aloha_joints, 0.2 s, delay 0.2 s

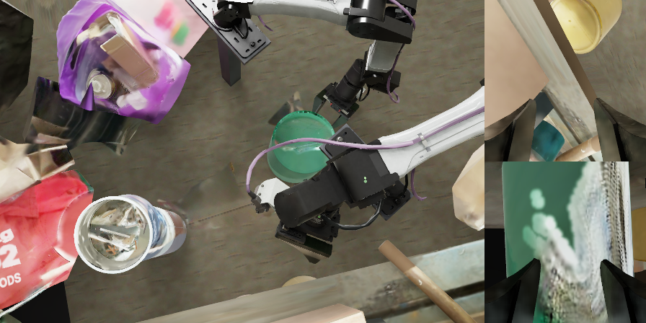R joints 128 172 89 -27 35 -54, -79 69 120, 62 13 -77, -15 99 5, 54. L joints -15 51 32 -45 -19 50, 200 261 469, 50 20 -84, -73 -43 -53, 54. Camera 288 155 1320, -10 -12 -99, -76 65 0
[-0.270, 0.884, 0.561, -0.781, -0.333, 0.873, 0.62, 2.228, 3.004, 1.558, -0.471, 0.609, -0.935, 0.62]

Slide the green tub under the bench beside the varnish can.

[-0.270, 0.884, 0.561, -0.781, -0.333, 0.873, 0.61, 2.022, 2.876, 1.289, -0.150, 0.661, -1.196, 0.61]
